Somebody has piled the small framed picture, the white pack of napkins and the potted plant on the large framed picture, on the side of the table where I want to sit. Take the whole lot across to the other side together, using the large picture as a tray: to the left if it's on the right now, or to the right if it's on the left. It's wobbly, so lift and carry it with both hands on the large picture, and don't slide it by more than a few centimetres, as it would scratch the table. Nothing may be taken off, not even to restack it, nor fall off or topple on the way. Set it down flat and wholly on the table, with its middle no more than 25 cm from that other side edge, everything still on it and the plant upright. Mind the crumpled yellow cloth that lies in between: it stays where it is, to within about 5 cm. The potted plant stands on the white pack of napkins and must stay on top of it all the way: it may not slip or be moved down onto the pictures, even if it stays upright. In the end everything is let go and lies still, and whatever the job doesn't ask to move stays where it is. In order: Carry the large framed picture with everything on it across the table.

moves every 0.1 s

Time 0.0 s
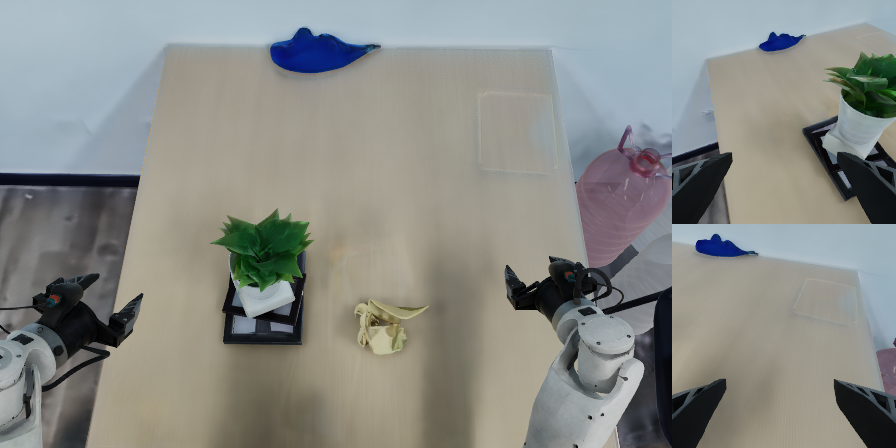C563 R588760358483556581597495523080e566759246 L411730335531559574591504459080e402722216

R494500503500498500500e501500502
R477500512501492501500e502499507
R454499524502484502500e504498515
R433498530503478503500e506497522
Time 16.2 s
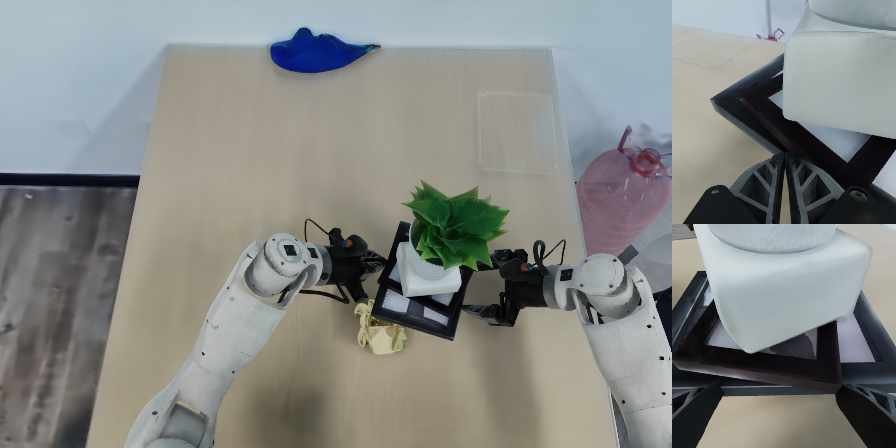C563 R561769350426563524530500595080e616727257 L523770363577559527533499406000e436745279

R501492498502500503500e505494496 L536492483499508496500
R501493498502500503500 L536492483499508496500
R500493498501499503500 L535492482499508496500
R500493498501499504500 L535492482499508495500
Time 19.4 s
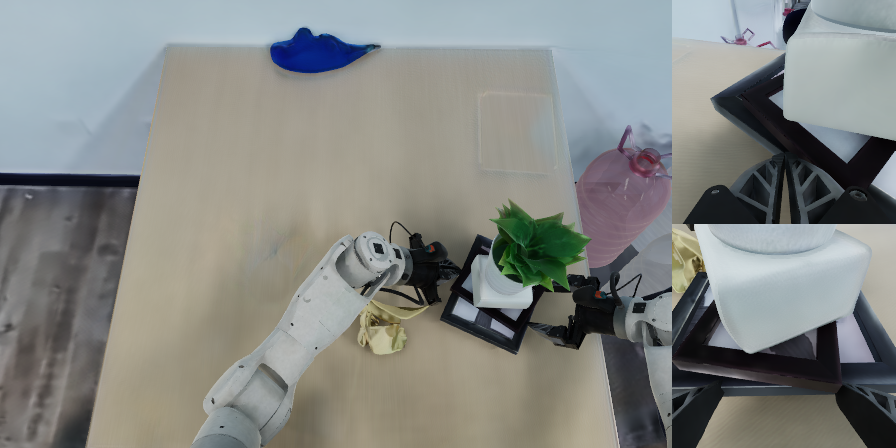C563 R597786347430562535544500590080e620722253 L562787365580558515520499402000e465740291

R488502508503499503500 L522500485500505496500
R487502508503499504500 L522500485499505497500
R486502508503499504500 L521499485499505497500
R486501508503499504500 L521498485500505496500
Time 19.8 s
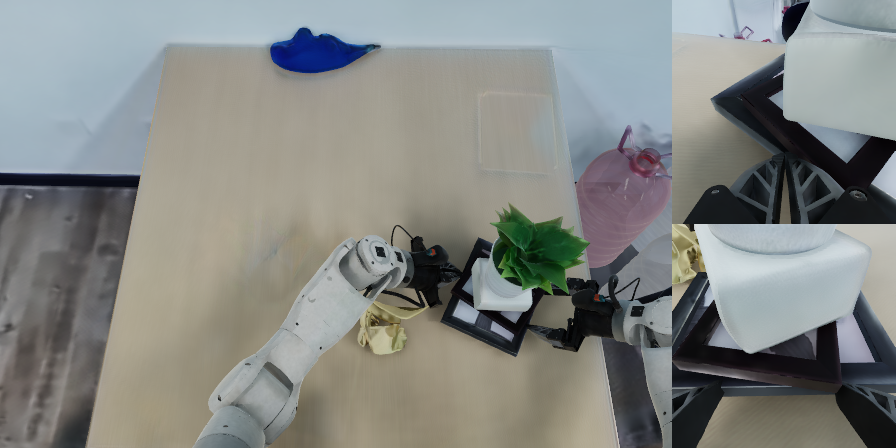C563 R598790347430562535545500589080e619723254 L563791365580558515519499402000e467740291

R486498508503498503500 L520496485500505496500
R485498508503498503500 L520495485499505496500
R485498509504498503500 L520495485499505496500
R485498508504499504500 L519495485499504497500
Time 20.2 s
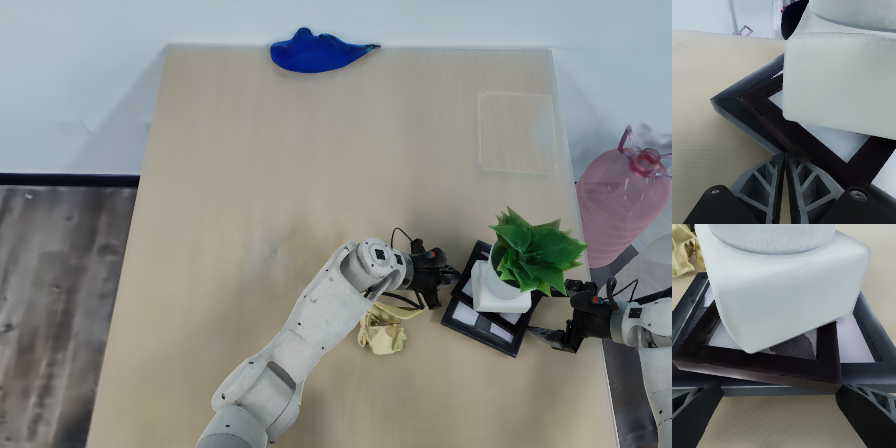C563 R598792347430562535544500590080e618724255 L563793365580558515519499402000e468739291

R484498508503499504500 L519494486500504497500
R485498508503499503500 L520495486500505496500
R485498508503498503500 L520495485499505496500
R485497508503498504500 L519493485499504496500
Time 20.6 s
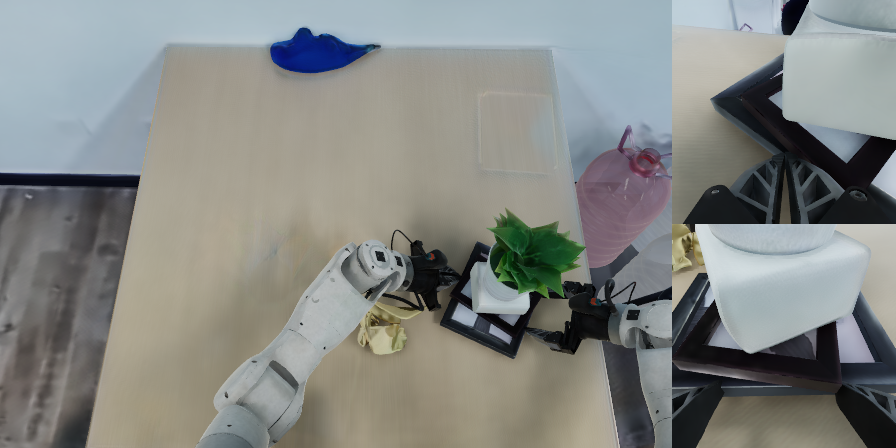C563 R599795347430562535544500590080e618725256 L563796365580558515519499402000e469739292

R484496509503498504500 L519493485500504496500
R484497509503499503500e499501504 L519494486500504496500
R484497508503499503500e499500504 L519494486499505496500
R486495508504498503500 L521492485499505496500
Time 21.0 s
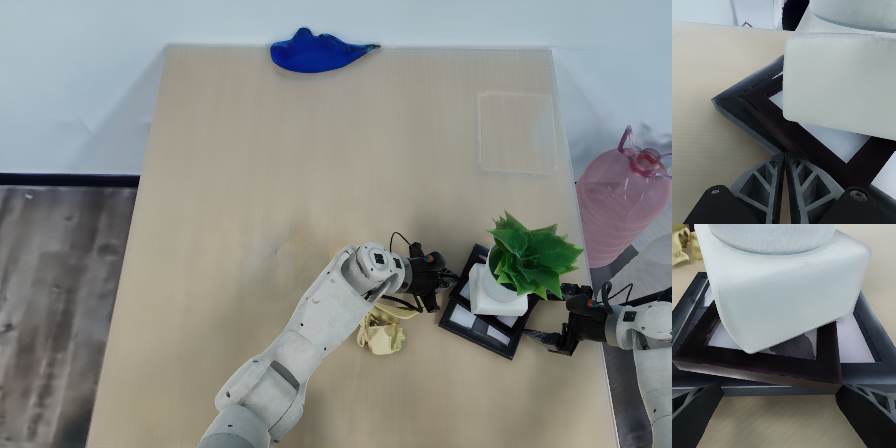C563 R598797347430562535545500589080e617725257 L563798365580558515519499402000e470739291

R486494509504498503500 L520491486500505496500
R485495508503499503500 L519493486500504497500
R484496508503499503500 L519494486499504497500
R484496508503498503500 L519494486499504497500
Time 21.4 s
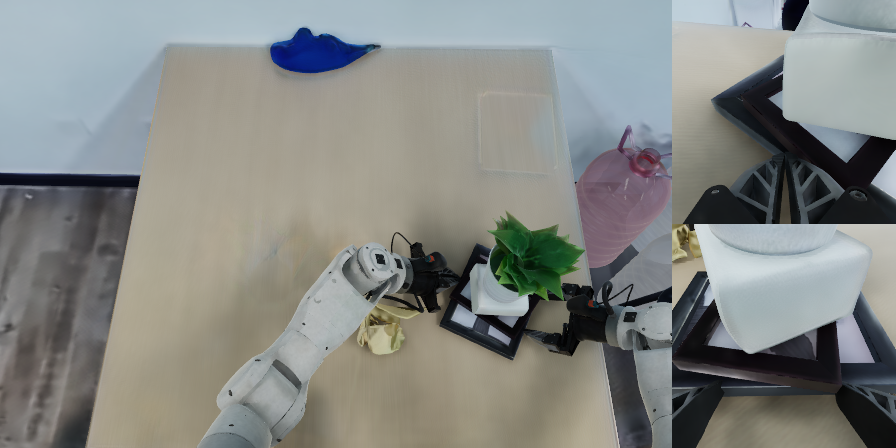C563 R599798347430563535545499589080e617726257 L563798366580558515519500402000e470739292

R484495507503498504500 L518494485499504497500
R483494508503498504500 L517493485499504497500
R483493507503498504500 L517493485499504497500
R483493507503498503500 L517493485499504497500
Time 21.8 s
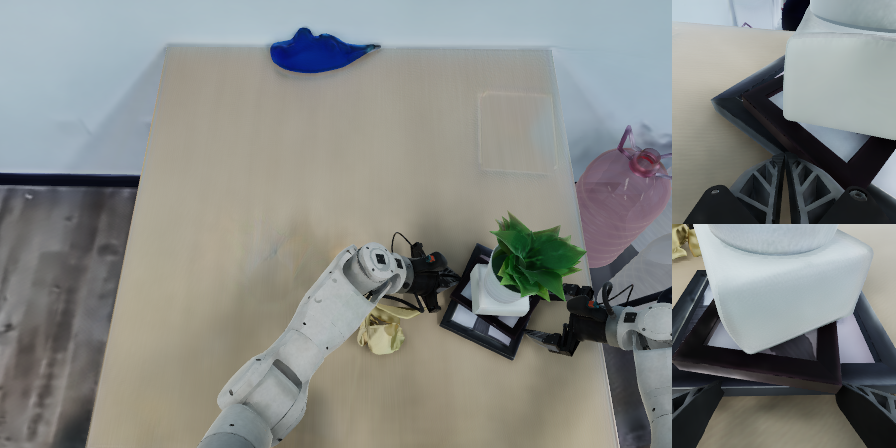C563 R599798347430562535545499589080e617726258 L563798366580558515519500402000e471739292

R483493507502498503500 L517493485499504497500
R483493507502498503500 L517493485499504497500
R483493507503498504500 L517493485499504497500
R483493507503498504500 L517493485499504497500
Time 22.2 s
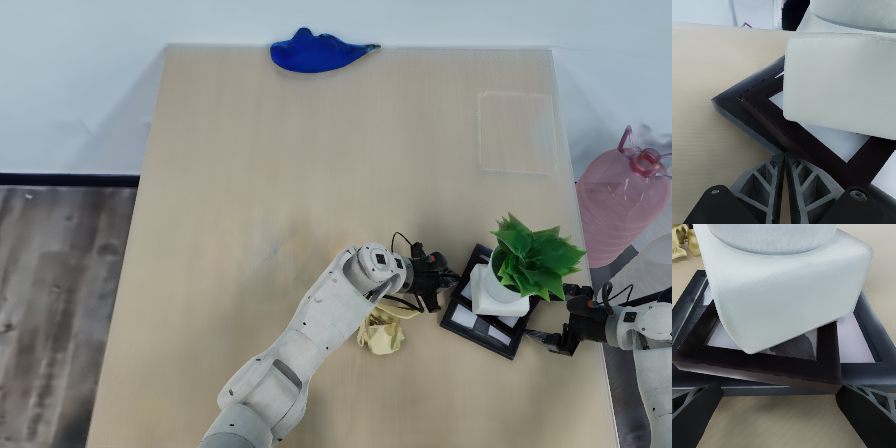C563 R599798347430562535545500589080e617726258 L563798366580558515519500402000e471739292

R483493507503498503500 L517493485499504497500
R483493507503498503500 L517493485499504497500
R483493507503498503500 L517493485499504497500
R487495506502498503500 L513496488499503498500
R490497504501499502500 L508498492499502499500
R492498503 L506499494500501499500
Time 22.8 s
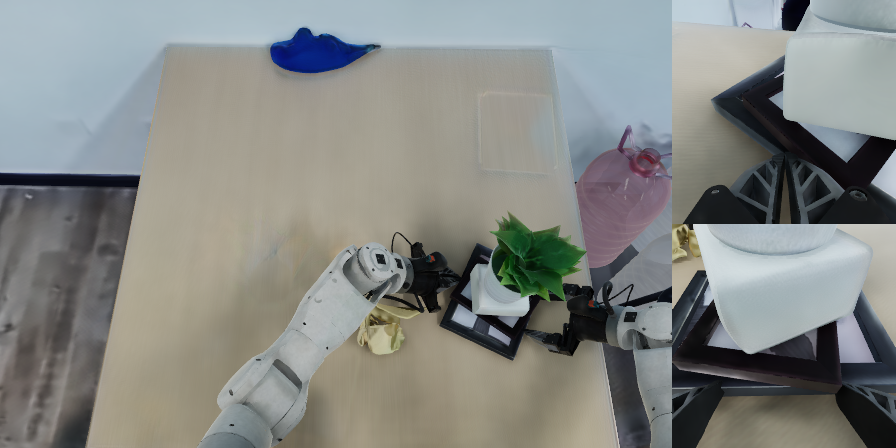C563 R599798347430562535545500589080e617726258 L563798366580558515519500402000e471739292

R495500501501500500500 L503501497500500500500
R499502500500500499500 L499503500500499501500
R500503499 L497504501
R503501498 L495502502
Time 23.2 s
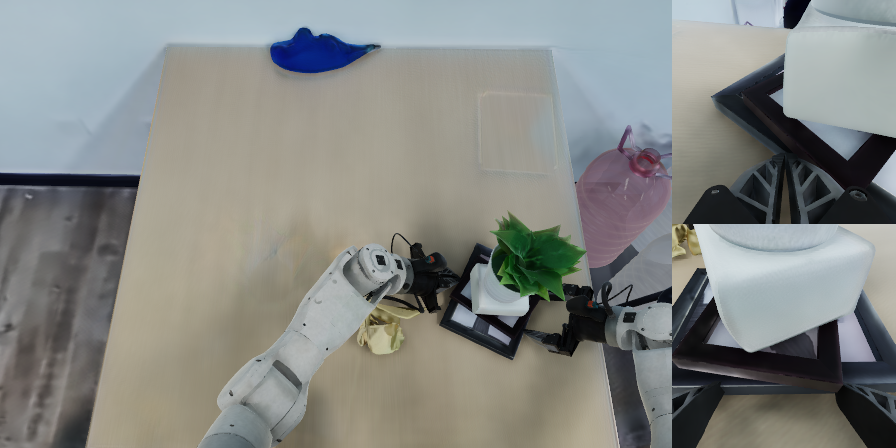C563 R599798347430563535545500589080e617726258 L563799366580558516520500402000e470739292

R505500497 L493501503
R506495497 L494495504
R506491497 L495490504
R507486495 L493482506500500500540
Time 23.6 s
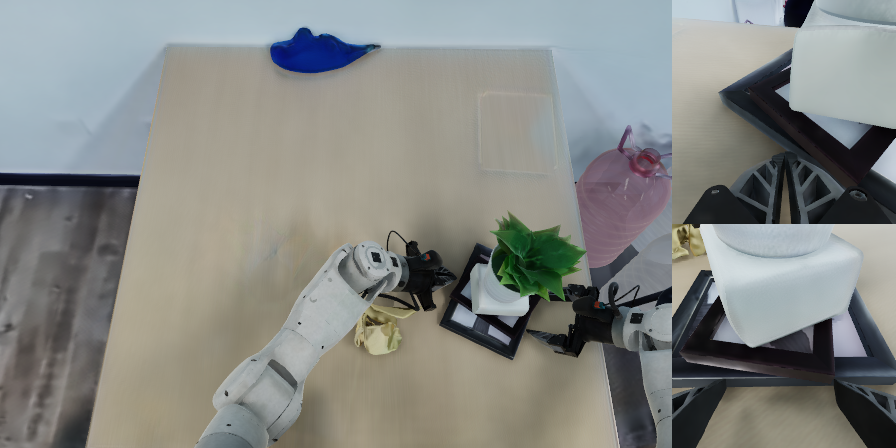C563 R601796346430562535545499589080e618724256 L560797367579559515520499402005e468739292

R509482494 L491478507500500500540
R511475493 L490470509501499500540
R512470493 L490466508501499500540
R512467492 L491462507501500499535
